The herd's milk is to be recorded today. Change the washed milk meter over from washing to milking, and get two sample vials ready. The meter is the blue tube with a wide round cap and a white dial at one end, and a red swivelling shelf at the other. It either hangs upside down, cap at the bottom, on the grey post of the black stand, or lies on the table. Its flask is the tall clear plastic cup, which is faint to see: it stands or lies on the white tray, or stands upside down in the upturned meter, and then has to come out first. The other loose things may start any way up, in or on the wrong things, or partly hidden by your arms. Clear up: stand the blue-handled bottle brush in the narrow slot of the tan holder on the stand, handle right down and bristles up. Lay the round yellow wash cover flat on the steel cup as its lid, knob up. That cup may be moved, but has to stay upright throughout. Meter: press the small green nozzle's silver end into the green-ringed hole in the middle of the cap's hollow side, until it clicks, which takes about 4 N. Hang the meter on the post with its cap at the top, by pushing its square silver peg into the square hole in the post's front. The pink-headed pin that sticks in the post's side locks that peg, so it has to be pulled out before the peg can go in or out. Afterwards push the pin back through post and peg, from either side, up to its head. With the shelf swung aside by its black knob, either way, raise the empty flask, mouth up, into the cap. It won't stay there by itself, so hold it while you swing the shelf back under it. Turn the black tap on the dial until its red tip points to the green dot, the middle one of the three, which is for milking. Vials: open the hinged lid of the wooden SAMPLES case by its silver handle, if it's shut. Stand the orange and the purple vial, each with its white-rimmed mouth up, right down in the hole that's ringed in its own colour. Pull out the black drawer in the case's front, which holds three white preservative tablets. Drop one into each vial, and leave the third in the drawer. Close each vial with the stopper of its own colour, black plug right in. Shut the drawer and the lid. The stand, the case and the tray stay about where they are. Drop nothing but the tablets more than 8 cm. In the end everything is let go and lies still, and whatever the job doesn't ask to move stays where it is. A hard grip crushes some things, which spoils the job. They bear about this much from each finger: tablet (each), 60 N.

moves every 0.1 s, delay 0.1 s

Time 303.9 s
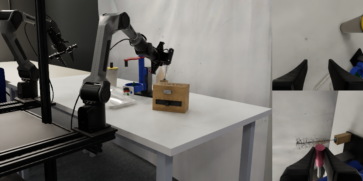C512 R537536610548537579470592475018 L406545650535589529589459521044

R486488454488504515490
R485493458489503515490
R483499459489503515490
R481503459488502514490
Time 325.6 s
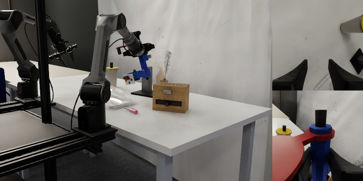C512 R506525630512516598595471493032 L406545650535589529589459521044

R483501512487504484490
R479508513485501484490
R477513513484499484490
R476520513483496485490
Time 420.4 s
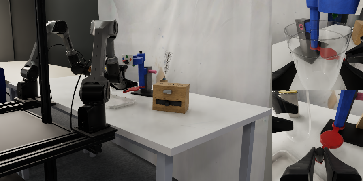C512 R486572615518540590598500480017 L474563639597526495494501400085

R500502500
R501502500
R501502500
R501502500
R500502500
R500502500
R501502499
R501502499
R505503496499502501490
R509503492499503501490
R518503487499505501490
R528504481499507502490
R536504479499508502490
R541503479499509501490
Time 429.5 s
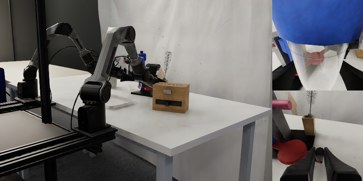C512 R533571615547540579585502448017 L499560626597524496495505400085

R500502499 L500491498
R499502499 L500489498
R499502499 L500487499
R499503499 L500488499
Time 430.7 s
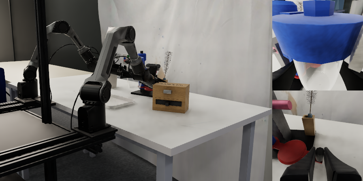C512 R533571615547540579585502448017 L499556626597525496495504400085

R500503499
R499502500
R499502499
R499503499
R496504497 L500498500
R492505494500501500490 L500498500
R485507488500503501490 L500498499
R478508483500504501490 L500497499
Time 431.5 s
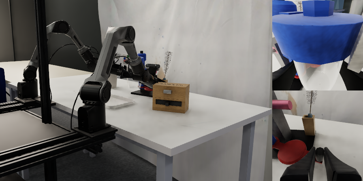C512 R532571615548540578585502447017 L499556626597525496494504400085

R472509482499504501490 L500497500
R470509482499503502490 L500497500
R467509483 L500497500
R466509485498499502490 L500497500
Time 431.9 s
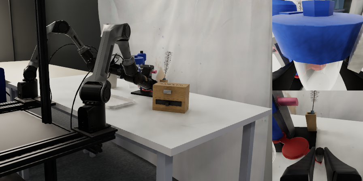C512 R525572610552539576582502443017 L499556626597526496494505400085

R464509488498495501490 L500497500
R463509490498493501490 L501497500
R462509492498491501490 L501497500
R461509495497488501490 L500497500
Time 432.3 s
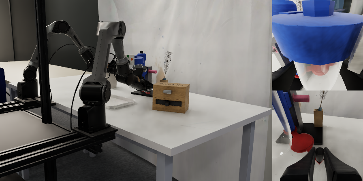C512 R515572607549538578584502446017 L499556626596526496494504400085

R460508498497487501490 L500497500
R459508500497486501490 L501497499
R458508503497485501490 L501497499
R458508506497484501490 L501497500
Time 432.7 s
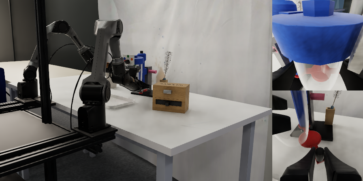C512 R506572606541538583589501455017 L499556626596526496494504400085

R467508505497488501490 L500497500
R470508506497489501490 L500497500
R473507506497490501490 L501497500
R479507504497492501490 L501497500
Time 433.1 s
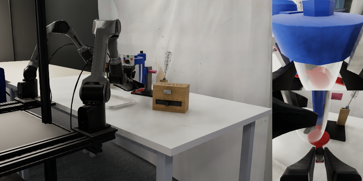C512 R497572609531538587594501466017 L499556626596526496495504400085

R481508504497493501490 L501497499
R483508504497494501490 L501497499
R484507504497494501490 L501497500
R487508503497495501490 L501497500
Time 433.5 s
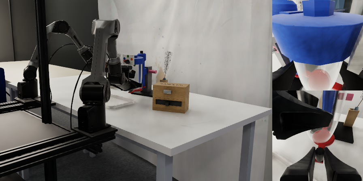C512 R493572611526538589596500472017 L499556626596526496495504400085

R488508502497495501490 L500497500
R488507503497495501490 L500497500
R487508503497495501490 L501497499
R487508503497495501490 L501497499
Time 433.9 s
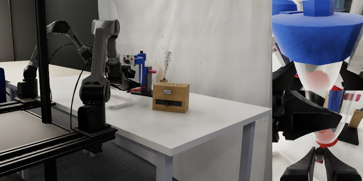C512 R490572612522538590597500476017 L499556626596526496495504400085

R490508502497496501490 L501497499
R493508500497498501490 L501497500
R495508499497498501490 L500497500
R495508499497499501490 L500497500
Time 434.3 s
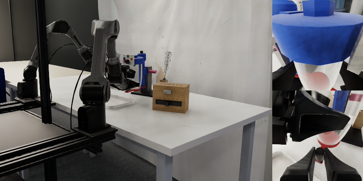C512 R489572613520538590598500479017 L499556626596526496495504400085

R496508498497499502490 L501497500
R496508498497499502490 L501497500
R496508498497499502490 L500497500
R496508498497499501490 L500497500
R496508498497499501490 L501497499
R496508498497499501490 L501497499
R496508498497499502490 L500497500
R496508498497499502490 L501497500
R496508498497499502490 L501497500
R496508498497499501490 L500502500
R496508498497499501490 L500506501500500500490
R496508498497499501490 L500505500
R496508498497499502490 L500505500
R496508498497499502490 L500505500
R496508498497499502490 L500505500
R496508498497499501524 L500505499500500500515
R496508498497499501524 L501505499500500500515
R496507498498499501518 L500505500500500500513
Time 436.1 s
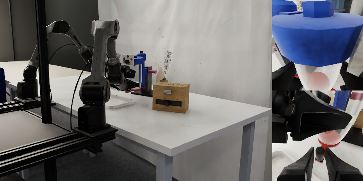C512 R488573613519540590598500479030 L499556626597525496495504400092

R497499500 L499508501
R498495501 L498510501
R498495501 L498511501500499503500
R498495501 L498511501500499503500
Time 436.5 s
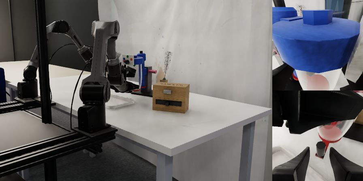C512 R488576612519542589598500479040 L499554626597523495494505400099

R498495501 L498511501500499503500
R498495501 L498511501499499503500
R497493497 L493510501499499503500
R497491493 L489509501499499503500
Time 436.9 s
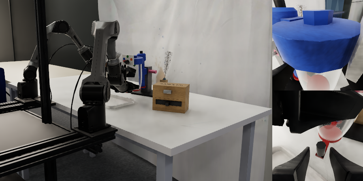C512 R488576612519542589598500479040 L499554626597523496494505400099

R496488485 L479507501500500503500
R495483481 L471506501500500504500
R495481478503501500500 L466505503500499504500
R495480477503501500500 L464505502500499504500
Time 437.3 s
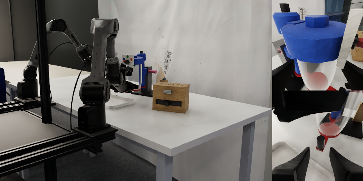C512 R487574607519543588598500479040 L494552626597522496495505400099

R498477479503501495500 L461502505500497505490
R501475482503502491500 L459499509499495505490
R502479489503502492500 L470502507499496505495
R503476492503502490500 L469503510498493506484
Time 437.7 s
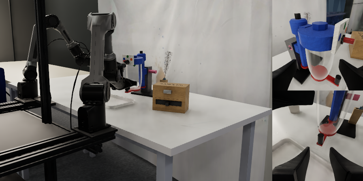C512 R485568600521541589598494479040 L482547628598522500499505400090

R503472493503502488500 L465503512498490507484
R502469492503501485500 L460503516497488508492
R501467491503502485495 L457505517496486508495
R500466490504502485495 L455506517496485508500
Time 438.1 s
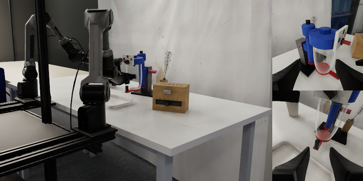C512 R485561598526536589596482479039 L473542631597522507506505400073

R499464489504503485500 L453508516495485509500
R500464489504503485500 L452511515494484508500
R500463489504503485500 L451514513494484508500
R501464489505504485500 L450516511494485508500
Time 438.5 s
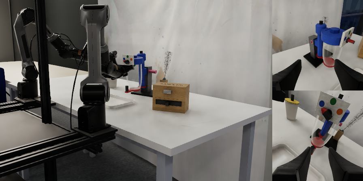C512 R484550595533529590592467477035 L459538635595525521521503402070

R501464489504505482500 L465517508495489507500
R502463489503506480500 L480518505495493506500
R504467492501508478500 L490518503496496506500
R505471495500509478500 L492517502497497506500
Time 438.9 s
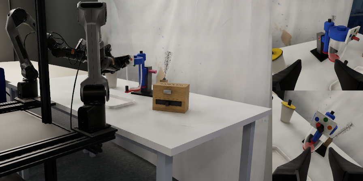C512 R484540592541519589582449473035 L451538637592527529530501405070

R503477503498509478500 L493517502497498506500
R501482509496510479500 L493517501497498506500
R498493515494509482500 L493518501497498506500
R496500517493509485500 L493518501497498506500
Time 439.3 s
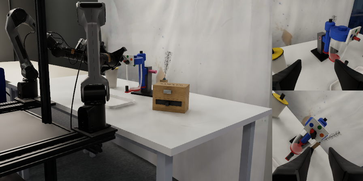C512 R484534594552512585564429471035 L450537638592527530531501405070

R495503516494507488500 L494518501497498506500
R497503513496506492500 L494518501497499506500
R500502511497504495500 L494517501497499506500
R501501509499503497500 L494517501497498506500
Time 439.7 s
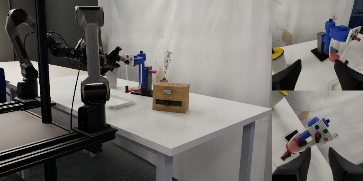C512 R482536599558511581552419473035 L450538638591527530531500405070

R501501508499502498500 L494517500498498506500
R501501507500502498500 L494517500498499506500
R501500507500502498500 L494516501498499505500
R501500507500503498500 L494517500498499505500
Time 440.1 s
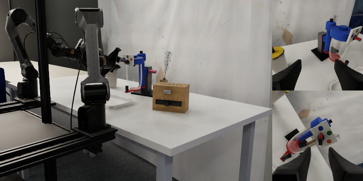C512 R482538602559511580549417475035 L450538638591527530532500405070

R501499505 L495516500498499505500
R501497502 L495516499498499505500
R501496501 L495516499498499505500
R501496501 L495516500498499505500
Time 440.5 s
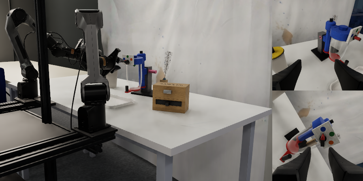C512 R482539603561511579548416475035 L450538638591527530532500405070

R501496500 L494516500498499505500
R501496500 L494516500498499505500
R501496500 L495516500498499505500
R501496500 L495516499498499505500
R501496500 L495516499498499505500
R500496500 L495516500498499505500
R500497500 L494516500498499505500
R500498500 L495516500498499505500
R501498500 L495516499498499505500
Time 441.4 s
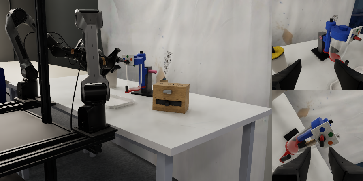C512 R482539603561511578547416474035 L450538638591527531532500405070

L495516499498499505500
L495516500498499505500
L494516500498499505500
L495516500498499505500
L495516499498499505500
R502498502 L495517499498499505500
R503497504500500499500 L495517500498499505500
R505497508 L494516500498499505500
R508497511498499498500 L495516500498499505500
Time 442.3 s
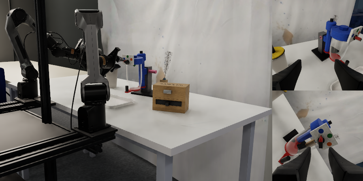C512 R482537604561510578547416473035 L450538638591527531532500405070

R511499514498499498500 L495516499498499505500
R510501514498499498500 L495516499498499505500
R506502511 L495516499498499505500
R505503510 L495516499497499505500
